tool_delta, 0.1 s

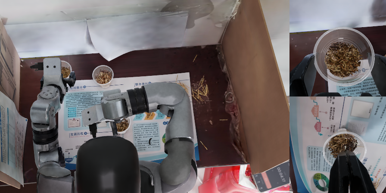R -80 1095 301, 0 100 -2, -23 2 97, 1. L -250 1083 444, 3 66 75, 100 0 -4, 62. Camera 1179, 0 95 32, 100 0 0

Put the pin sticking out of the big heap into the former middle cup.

R502502517500499501499 L500500500500500500486
